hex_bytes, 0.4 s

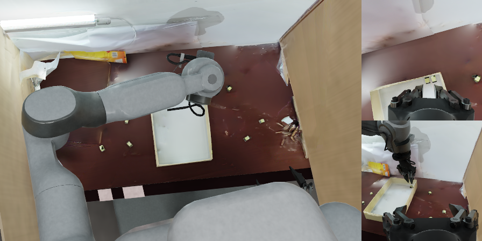R 228 1118 57, -32 51 80, 93 2 36, 89. L 36 1284 326, -6 97 23, 98 10 -16, 24. Camera 1340, 0 99 17, 100 0 0

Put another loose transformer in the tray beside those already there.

80080080080080080000078C7BA75A78878AB7FBAD
